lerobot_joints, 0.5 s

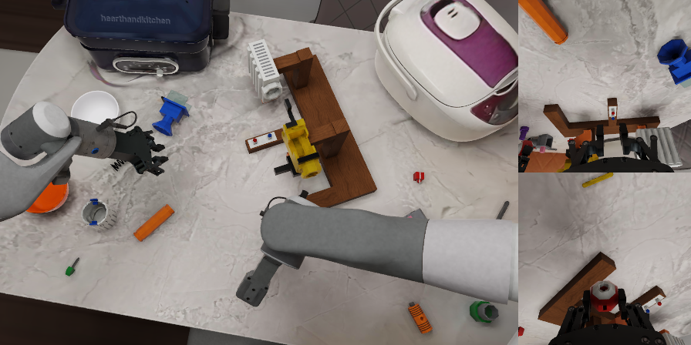R joints 117 17 -118 -113 15 17 60, 340 6 138, 22 2 -97, 28 96 9, 33. L joints -112 72 117 -100 127 -38 50, 432 273 172, 25 -44 -86, 88 48 1, 19. Camera 178 29 949, 30 5 -95, 16 -99 0
{"right_j1.pos": 116.9, "right_j2.pos": 16.8, "right_j3.pos": -117.6, "right_j4.pos": -112.7, "right_j5.pos": 14.8, "right_j6.pos": 17.3, "right_j7.pos": 59.8, "right_grip.pos": 47, "left_j1.pos": -112.4, "left_j2.pos": 71.6, "left_j3.pos": 117.3, "left_j4.pos": -100.5, "left_j5.pos": 126.7, "left_j6.pos": -38.3, "left_j7.pos": 50.3, "left_grip.pos": 28}

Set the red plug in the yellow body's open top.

{"right_j1.pos": 120.8, "right_j2.pos": 17.6, "right_j3.pos": -111.9, "right_j4.pos": -94.3, "right_j5.pos": 8.8, "right_j6.pos": -19.7, "right_j7.pos": 60.9, "right_grip.pos": 0, "left_j1.pos": -112.4, "left_j2.pos": 71.6, "left_j3.pos": 117.3, "left_j4.pos": -100.5, "left_j5.pos": 126.7, "left_j6.pos": -38.3, "left_j7.pos": 50.3, "left_grip.pos": 28}
